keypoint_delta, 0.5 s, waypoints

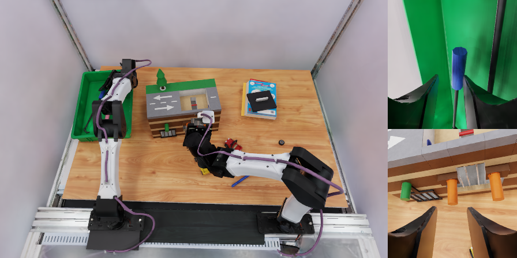R -8 813 465, -21 33 92, 96 26 12, 40. L -424 907 745, -78 51 37, 53 84 -4, 29. Camera 960, 0 86 51, 100 0 0

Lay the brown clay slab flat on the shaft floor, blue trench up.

R503499500506504500497502498 L502496500503503501498495501
